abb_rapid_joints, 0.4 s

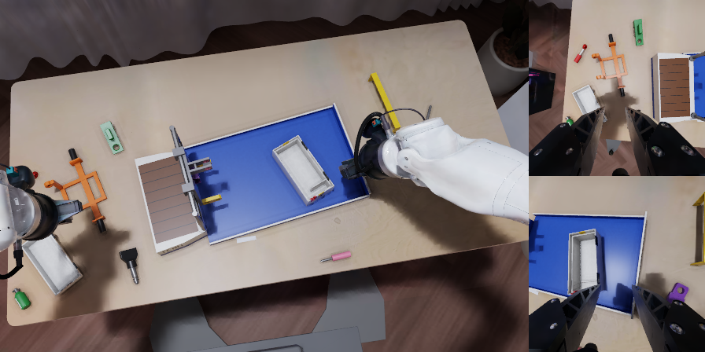R joints 12 -35 -43 -95 118 33 -9, 466 -224 91, 28 29 -92, 32 -93 -19, 48. L joints 45 -14 -44 -104 -153 59 76, 408 369 185, 19 2 -98, 12 -99 0, 29. Camera 172 15 999, 31 -4 -95, -14 -99 0
T_ROB_R: MoveAbsJ [12.4,-35.0,-42.8,-94.8,118.5,32.6,-9.4], vmax, fine, tool0;
T_ROB_R: g_MoveTo 47.8;
T_ROB_L: MoveAbsJ [45.2,-14.4,-44.3,-104.0,-153.3,59.2,76.3], vmax, fine, tool0;
T_ROB_L: g_MoveTo 28.6;

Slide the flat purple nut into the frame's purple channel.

T_ROB_R: MoveAbsJ [10.7,-36.2,-43.5,-90.0,133.5,33.7,-23.9], vmax, fine, tool0;
T_ROB_R: g_MoveTo 48.2;
T_ROB_L: g_MoveTo 28.4;
